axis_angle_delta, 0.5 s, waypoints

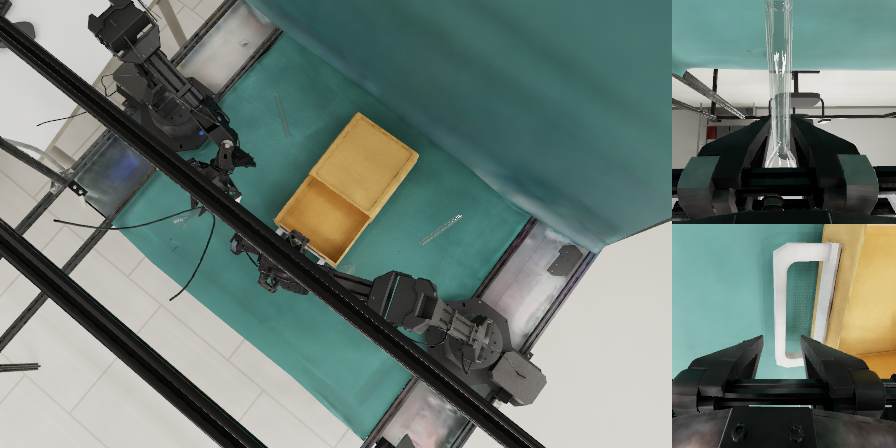R -119 -13 75, 21 -2 -98, 98 7 21, 36. L -165 231 134, -73 -3 -68, 4 -100 0, 16. Camera -223 -231 1509, 17 13 -98, 63 -78 0

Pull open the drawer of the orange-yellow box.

right position: 2.4 -1.7 5.9; rotation: -0.08 0.17 0.98 10.5; gripper: 3.6
left gripper: 0.0
